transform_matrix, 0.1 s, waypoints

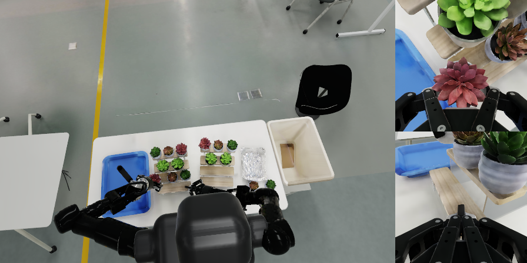R 256 74 68, 32 85 -42, 94 -35 0, 0. L 283 249 140, 28 -17 -94, -50 -86 1, 66. Camera 24 4 1356, 41 0 -91, -4 -100 -1
right matrix: 0.152 0.936 0.319 0.256 0.392 -0.353 0.850 0.074 0.907 -0.004 -0.420 0.068; gripper: 0.000
left matrix: 0.816 -0.504 0.284 0.283 -0.473 -0.864 -0.175 0.249 0.333 0.008 -0.943 0.140; gripper: 0.066

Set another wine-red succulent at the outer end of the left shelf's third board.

right matrix: 0.150 0.934 0.323 0.255 0.394 -0.356 0.847 0.073 0.907 0.000 -0.422 0.068
left matrix: 0.815 -0.504 0.286 0.288 -0.472 -0.864 -0.176 0.241 0.336 0.008 -0.942 0.134; gripper: 0.051
